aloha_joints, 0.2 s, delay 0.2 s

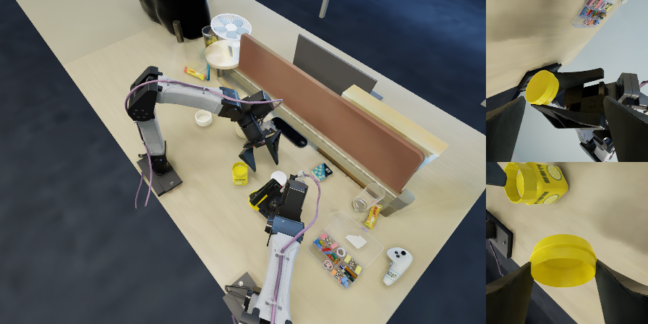R joints 34 68 41 -21 -25 33, 194 -72 130, 26 69 -67, 28 -72 -63, 63. L joints -29 97 72 -33 39 -77, 279 5 176, 6 -74 -67, 57 -52 63, 87. Camera -23 -273 877, 30 41 -86, 79 -61 -1
[-0.503, 1.697, 1.257, -0.578, 0.673, -1.341, 0.99, 0.594, 1.193, 0.723, -0.371, -0.437, 0.577, 0.73]

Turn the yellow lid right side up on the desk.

[-0.428, 1.462, 0.832, -0.051, 1.030, -1.582, 1.00, 0.624, 1.115, 0.655, -0.102, -0.673, 0.565, 0.25]
